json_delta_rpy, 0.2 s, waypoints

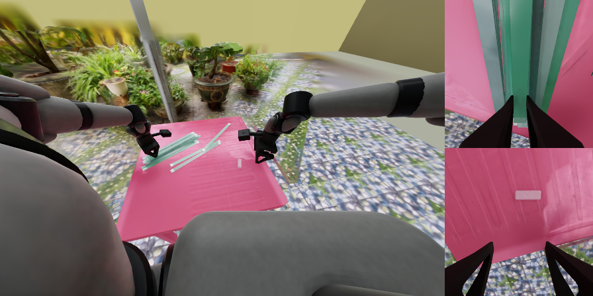R 406 -90 101, 2 18 -98, 99 -11 0, 67. L 474 396 23, 0 1 -100, -74 -68 -1, 16. Base. Camera 67 62 500, 69 -1 -73, 0 -100 1

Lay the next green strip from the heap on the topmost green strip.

{"right": {"position": {"x": 0.7, "y": 0.1, "z": 0.4}, "rotation": {"roll": 0.1, "pitch": -0.6, "yaw": 0.4}, "grip": 0.76}, "left": {"position": {"x": 5.0, "y": -5.0, "z": 10.0}, "rotation": {"roll": -0.3, "pitch": 0.6, "yaw": 0.0}, "grip": 0.00}, "base": {"forward": -0.6, "left": 0.2, "turn_left": 0.1}}
